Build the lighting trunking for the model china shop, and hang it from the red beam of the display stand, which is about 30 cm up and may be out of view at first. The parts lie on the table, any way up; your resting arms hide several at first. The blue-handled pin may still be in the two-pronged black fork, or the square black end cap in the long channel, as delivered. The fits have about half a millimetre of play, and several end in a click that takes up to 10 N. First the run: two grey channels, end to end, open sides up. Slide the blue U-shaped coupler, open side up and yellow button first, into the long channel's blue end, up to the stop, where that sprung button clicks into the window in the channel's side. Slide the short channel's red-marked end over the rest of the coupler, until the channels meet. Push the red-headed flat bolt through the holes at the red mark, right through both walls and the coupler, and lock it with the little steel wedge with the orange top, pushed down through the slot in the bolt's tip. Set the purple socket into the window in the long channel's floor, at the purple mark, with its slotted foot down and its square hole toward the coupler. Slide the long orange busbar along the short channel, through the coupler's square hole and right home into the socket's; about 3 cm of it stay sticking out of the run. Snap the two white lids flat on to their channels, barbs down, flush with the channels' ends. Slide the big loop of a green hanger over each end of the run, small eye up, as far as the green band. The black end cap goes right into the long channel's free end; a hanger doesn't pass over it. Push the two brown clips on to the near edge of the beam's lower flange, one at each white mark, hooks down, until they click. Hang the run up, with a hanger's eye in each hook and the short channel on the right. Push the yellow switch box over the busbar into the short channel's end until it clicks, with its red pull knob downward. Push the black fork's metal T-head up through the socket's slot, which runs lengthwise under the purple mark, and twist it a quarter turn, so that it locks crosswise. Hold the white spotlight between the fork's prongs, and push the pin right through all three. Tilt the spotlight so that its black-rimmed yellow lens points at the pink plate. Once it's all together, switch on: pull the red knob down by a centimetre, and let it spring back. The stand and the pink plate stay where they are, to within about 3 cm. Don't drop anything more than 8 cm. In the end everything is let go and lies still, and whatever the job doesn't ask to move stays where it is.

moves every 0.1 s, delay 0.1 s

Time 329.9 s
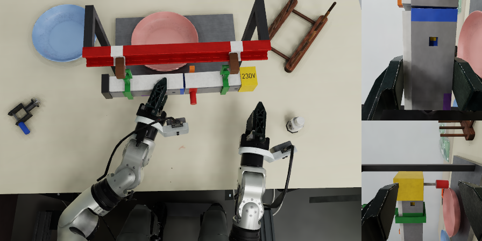C575 R541676308516499599501600500062e530689217 L489670321534496594501600504041e443680244

L502501499
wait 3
R500499494
R499497488
R499496483499500498500
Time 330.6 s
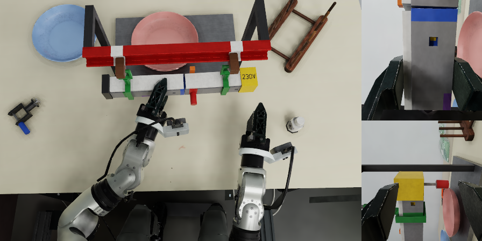C575 R542676306516500599501600500062e530689215 L489670321534496594501600504041e443680244

R499495482499500496500
R504496483497501489500
R508497485495501483500
R512499487493501477500
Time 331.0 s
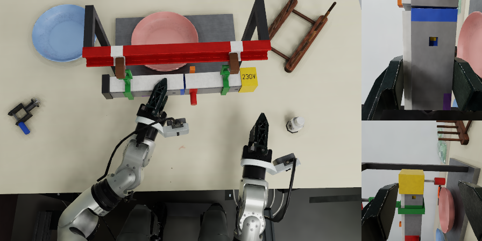C575 R543675300518502598511599496062e531689209 L489670321534496594501600504041e443680244

R515501488492501474500
R520502489490502470500
R524503490488503467500
R530505488485505463500
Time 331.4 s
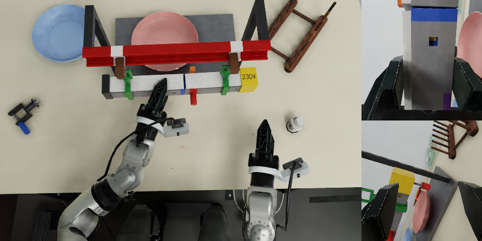C575 R548676296519507598544589485062e539687205 L489670321534496594501600504041e443680244

R534507486483506461500
R531507487486506469500
R526505489489505477500
R509501496499502498500
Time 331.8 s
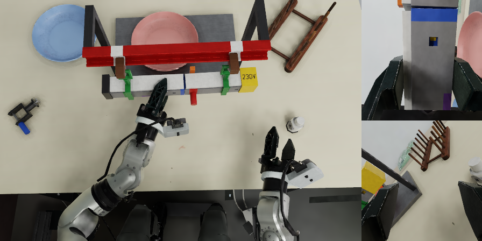C575 R556679292527515595572563469062e546684203 L489670321534496594501600504041e443680244

R496496502507500513500
R489495504511499523500
R490496504511499523500
R491499502509499521500
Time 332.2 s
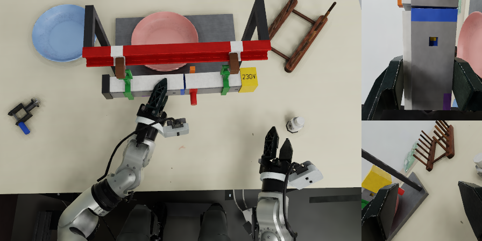C575 R553677293523510597559578478062e543685203 L489670321534496594501600504041e443680244

R493500501508499520500
R494501500506499519500
R495501500506499519500
R495502499506499519500
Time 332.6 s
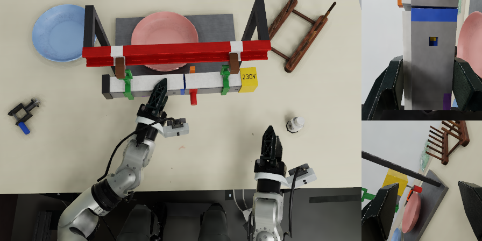C575 R549676294519505598539591488062e538687203 L489670321534496594501600504041e443680244

R495503498505499519500
R496503498505499519500
R495503499505499519500
R495503499505499519500
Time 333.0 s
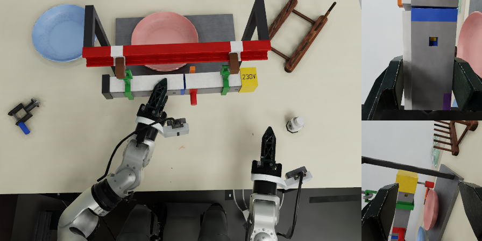C575 R547676293516501599517598496062e534688202 L489670321534496594501600504041e443680244

R497503499503500512500e492501498 Le500500500
R496503498503500512500
R498504499501500508500
R500504499500500505500
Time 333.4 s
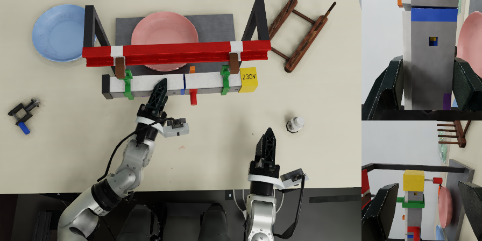C575 R545676293516498599502600501062e531688202 L489670321534496594501600504041e443680244

R501504500
R501503499
R501503499
R501503499
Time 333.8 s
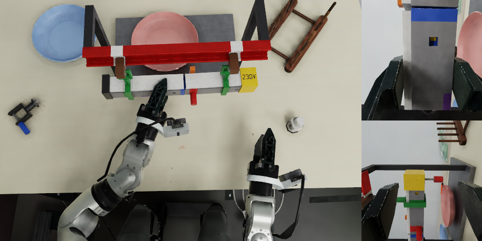C575 R545676293516499599501600501062e531688202 L489670321534496594501600504041e443680244

R501502500
hold
hold
hold
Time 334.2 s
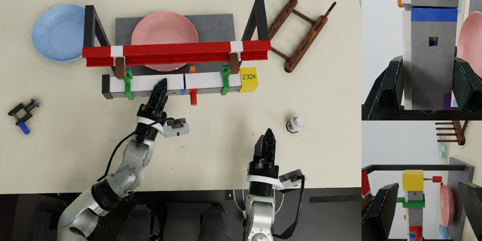C575 R545677293516499599501600501062e531688202 L489670321534496594501600504041e443680244

hold
L500500500500500501515
L500500500500500501515
L500500500500500500513
L498501501
L497501502
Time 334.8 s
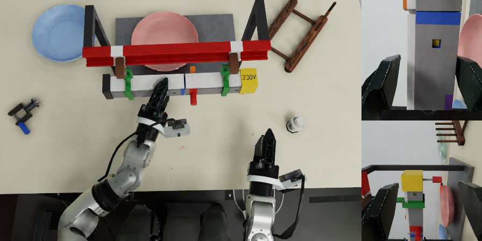C575 R546677293516499599501600500062e531688202 L490669320535495594502600505054e443680244

L497502502
L497502502
L496500495
L495498488
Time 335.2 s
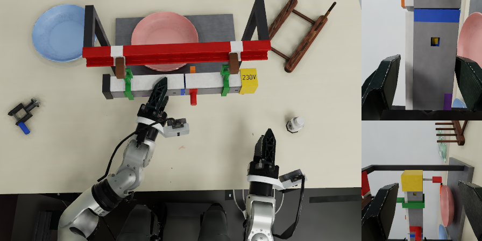C575 R546677293516499599501600500062e531688202 L489670320535496594501600504054e442680243

L495495482
L495494481
L492495474500499499500
L487496469500498498500
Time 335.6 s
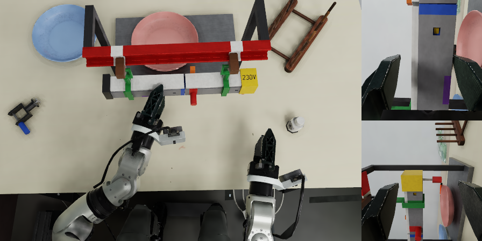C575 R546677293516499599501600500062e531688202 L486669314534496594501600504054e439682238

L468503472500491486500
L452510479499485475500
L440515486499480466500
L438516490499479465500
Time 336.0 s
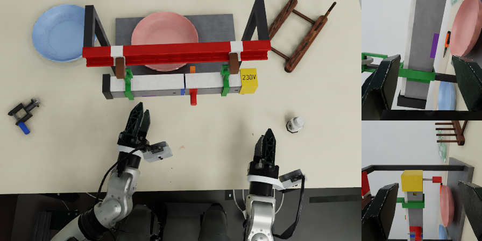C575 R546677293516499599501600500062e531688202 L471673306517493598524597503054e437686226

L440517492499479464500
L442518492499479465500
L444518493499479464500
L445520493498479465500
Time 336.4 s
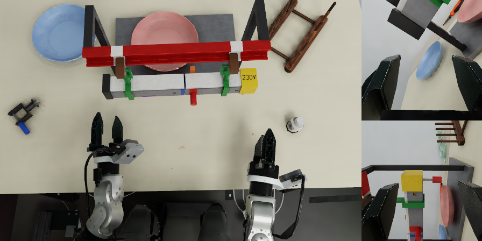C575 R546677293516499599501600500062e531688202 L449680303486494599560579513054e441690216

L446523493498479465500
L446524493497480465500
L446526493497480465500e511503503
L446526493497480465500
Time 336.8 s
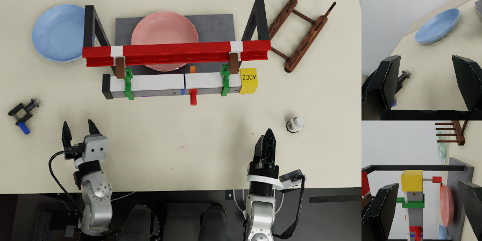C575 R546677293516499599501600500062e531688202 L429687301461508592582549531054e447691215

L446528492497480464500
L446529492497480463500
L446530492496481465500
L448530492496482466500
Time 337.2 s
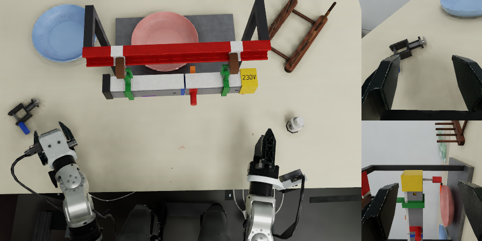C575 R546677293516499599501600500062e531688202 L409695299445530578584514553054e449691222

L458527492496486472500
L466524493497489477500
L484515497498495486500
L496508500499499493500
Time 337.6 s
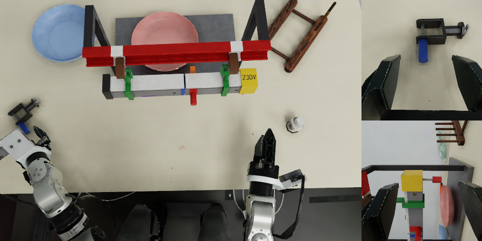C575 R546677293516499599501600500062e531688202 L395703296443548567573493568054e447689230

L504502503
L505499506500503500500
L506498506500503501500
L506498506500503501500
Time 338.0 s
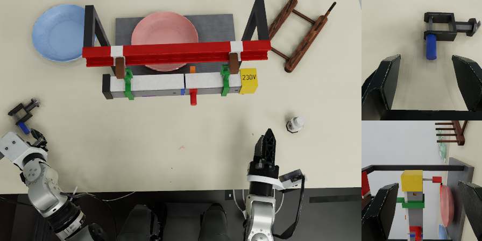C575 R546677293516499599501600500062e531688202 L395704296444550566573493568054e446689231

L505498505
L503498503
L501499501
hold
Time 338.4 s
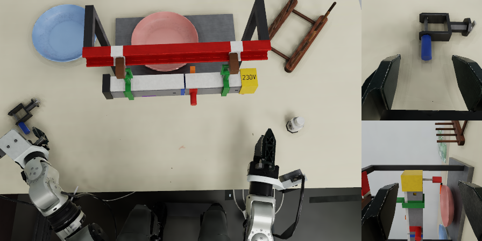C575 R546677293516499599501600500062e531688202 L396704297445550567574493566054e446688231

hold
hold
L494507508501501500489
L488515516501501501489
L486519519501501500494
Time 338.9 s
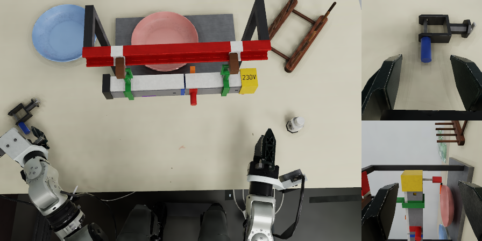C575 R546677293516499599501600500062e531688202 L394705299445549568575493566045e445688232

L488518517
L490513512
L491510510
L494506505
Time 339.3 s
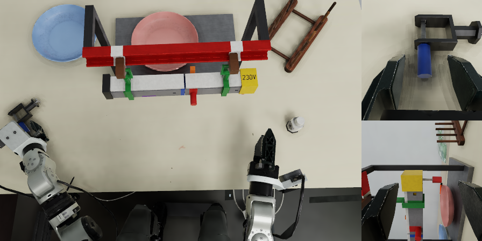C575 R546677293516499599501600500062e531688202 L391710304446549569576492565044e442686235

L497503502
hold
hold
L499500501500499501460
